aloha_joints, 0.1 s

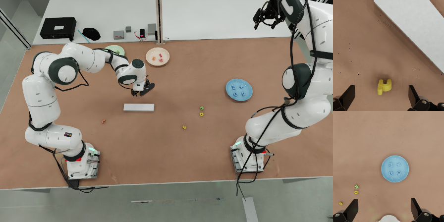R joints 0 -7 -3 -91 1 81 -2, 493 -544 523, -4 2 -100, 0 -100 -2, 89. L joints -10 31 -31 -121 41 143 68, 439 163 34, 9 7 -99, -65 76 0, 89. Camera -311 2 1197, 45 -2 -89, -4 -100 0
[-0.178, 0.549, -0.541, -2.114, 0.713, 2.500, 1.190, 1.00, 0.000, -0.117, -0.052, -1.581, 0.016, 1.417, -0.040, 1.00]

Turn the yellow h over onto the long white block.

[-0.379, 0.524, -0.421, -2.110, 0.929, 2.400, 0.920, 1.00, 0.000, -0.117, -0.052, -1.581, 0.016, 1.417, -0.040, 1.00]
